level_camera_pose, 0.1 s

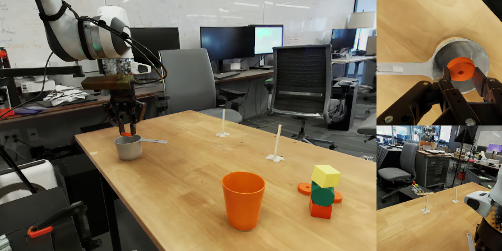R -201 226 702, 0 100 0, -97 0 24, 35. Camera 313, -2 30 95, 100 5 0
R450557425500600500403500524035

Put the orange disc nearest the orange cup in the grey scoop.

R449560425500600500403500524000
